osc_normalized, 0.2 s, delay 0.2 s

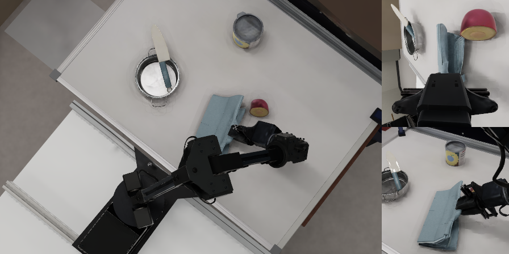R 236 -72 51, -20 77 -61, 14 -59 -79, 9. Camera 17 -121 1387, 13 10 -99, 61 -79 0

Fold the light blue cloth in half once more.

[-0.001, -0.003, -0.016, 0.000, 0.000, 0.000, 1.00]
